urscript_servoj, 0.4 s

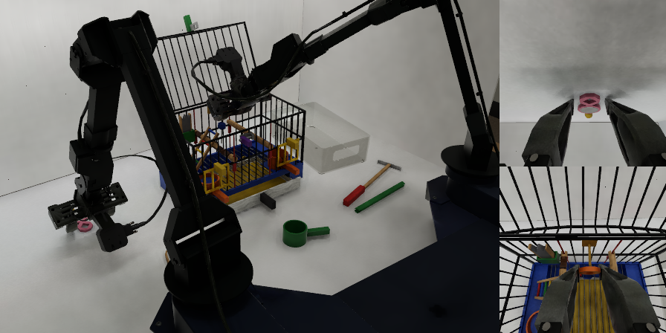R joints 40 25 11 112 -32 -89, 475 -13 168, 76 2 -65, 3 -100 1, 28. L joints 8 32 33 7 -10 175, 456 347 16, 58 5 -81, -9 100 0, 46. Camera -485 553 668, 72 -48 -50, -56 -83 0
servoj([0.6997, 0.4285, 0.1903, 1.9605, -0.5621, -1.5464]) # right
rq_move(152) # right
servoj([0.1400, 0.5541, 0.5725, 0.1198, -0.1760, 3.0574]) # left
rq_move(84) # left

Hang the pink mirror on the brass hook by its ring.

servoj([0.6997, 0.4282, 0.1925, 1.9592, -0.5621, -1.5400]) # right
rq_move(255) # right
servoj([0.1446, 0.5610, 0.5647, 0.1772, -0.1707, 3.0010]) # left
rq_move(252) # left
